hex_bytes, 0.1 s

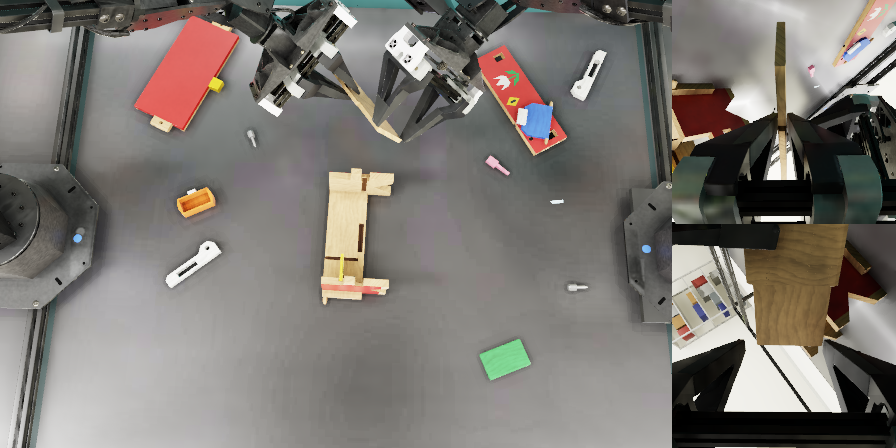R 65 676 304, -64 50 -58, 60 80 3, 60. L 4 696 359, 69 69 -20, 66 -50 56, 6. Camera 812, -1 97 25, 100 1 0

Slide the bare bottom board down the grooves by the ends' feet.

7418447408008008000007E081B7E77F97F3816FFF
